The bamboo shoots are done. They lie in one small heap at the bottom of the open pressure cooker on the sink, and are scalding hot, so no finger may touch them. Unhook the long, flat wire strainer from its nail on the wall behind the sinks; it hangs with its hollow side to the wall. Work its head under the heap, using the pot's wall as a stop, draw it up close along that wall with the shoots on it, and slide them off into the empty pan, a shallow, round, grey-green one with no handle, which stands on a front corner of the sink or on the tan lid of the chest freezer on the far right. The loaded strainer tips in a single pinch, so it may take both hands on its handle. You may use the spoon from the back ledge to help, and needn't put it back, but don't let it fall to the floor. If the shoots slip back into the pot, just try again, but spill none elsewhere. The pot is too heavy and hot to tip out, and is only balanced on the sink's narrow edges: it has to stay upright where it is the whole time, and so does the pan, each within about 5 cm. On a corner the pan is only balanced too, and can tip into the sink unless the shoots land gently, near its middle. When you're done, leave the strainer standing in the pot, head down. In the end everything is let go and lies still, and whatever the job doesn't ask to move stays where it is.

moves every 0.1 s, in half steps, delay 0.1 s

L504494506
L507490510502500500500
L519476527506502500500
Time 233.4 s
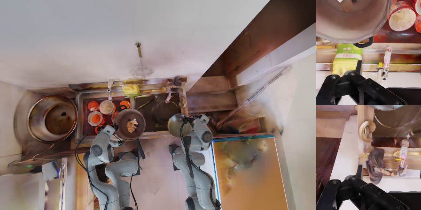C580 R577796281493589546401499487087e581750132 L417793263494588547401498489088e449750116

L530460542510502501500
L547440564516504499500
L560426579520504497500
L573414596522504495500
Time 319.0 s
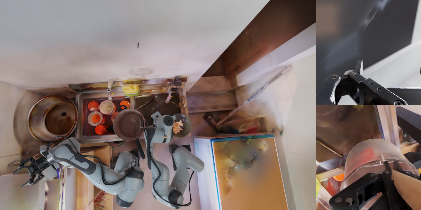C580 R503810259473596493478486403011e527758145 L313719180426471440565493424087e470728171

R495514520508500506490
R495516520508500506490
R493514520508500506490
R491514520508500504490
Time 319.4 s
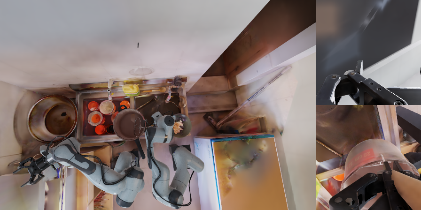C580 R503810259472596492478486403011e527758145 L313719180426471440565493424087e470728171

R491512518508500504490
R489512517508500504490
R489512517508500504490
R489512517508500504490
R489512517508500504490
R489512517508500504490
R489510517508500504522
R489510517508500504522
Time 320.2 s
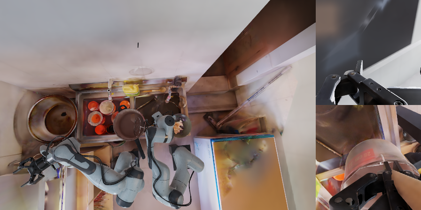C580 R504810259472596493479486403011e527758145 L313719180426471440565493424087e470728171

R489510517508500504521
R493508518508500502512
R495502514506498502500
R499500510
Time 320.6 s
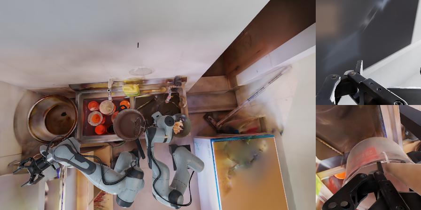C580 R502812260470595495478488403033e527758145 L313719180426471440565493424087e470728171

R500498506
hold
hold
hold
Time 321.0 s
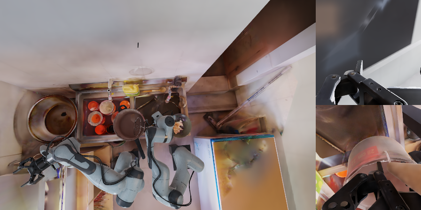C580 R502812261470595496479489403033e527758145 L313719180426471440565493424087e470728171

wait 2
R496494502500500500511
R492488504500500500511
R482472507500500500525
R473458513500500500517
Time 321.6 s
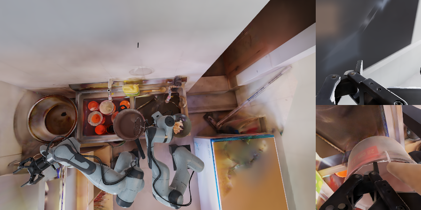C580 R502812261470595496480489403044e527758145 L313719180426471440565493424087e470728171

R467430516498502500540
R465408518496502500533
R475382517494504500524
R487362513492504500514
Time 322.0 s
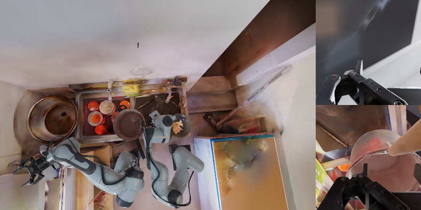C580 R497804263470595499480493402077e526758147 L313719180426471440565493424087e470728171

R499362510490504499506e531428552
R506368508488502499500e539424554
R508396504488502497500
R508420502488502497500
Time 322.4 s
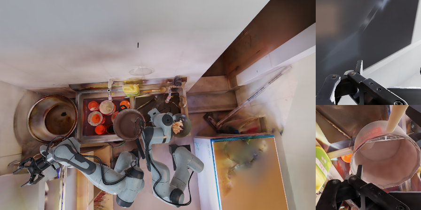C580 R496787266469595500480494402087e528753151 L313719180426471440565493424087e470728171

R510448499488502497500
R510468497488502495500
R510480493490504496500
R510484493490504496500
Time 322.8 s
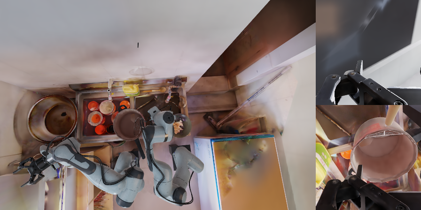C580 R496781267468595499481492402087e530748154 L313719180426471440565493424087e470728171

R510486493492504496500
R510486493492504496500
R508486494492502496500
R506488496494502498500
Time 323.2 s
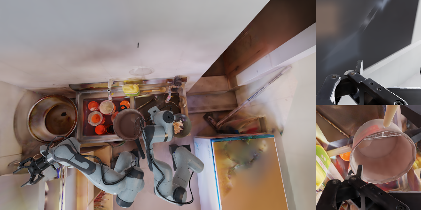C580 R496780266469595497480491403087e530747155 L313719180426471440565493424087e470728171

R502492498
hold
hold
hold
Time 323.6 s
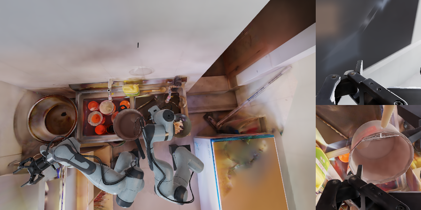C580 R497779266470595495479488403087e531746156 L313719180426471440565493424087e470728171

hold
hold
hold
hold
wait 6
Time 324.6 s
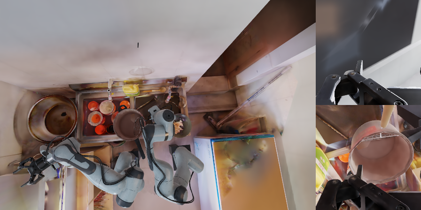C580 R497778266470595495479489403087e531746156 L313719180426471440565493424087e470728171

hold
hold
hold
hold
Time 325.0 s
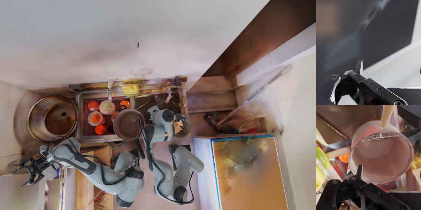C580 R497779266470595495479489403087e531746156 L313719180426471440565493424087e470728171

hold
hold
hold
hold
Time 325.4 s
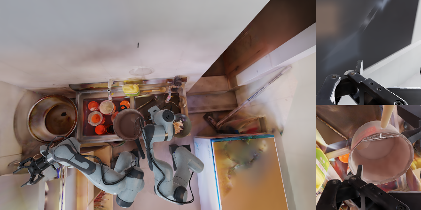C580 R497779266470595495479489403087e531746156 L313719180426471440565493424087e470728171

hold
hold
hold
hold
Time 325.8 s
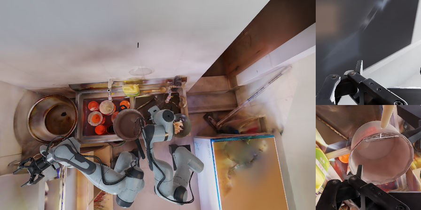C580 R497779266470595495479488403087e531746156 L313719180426471440565493424087e470728171

done
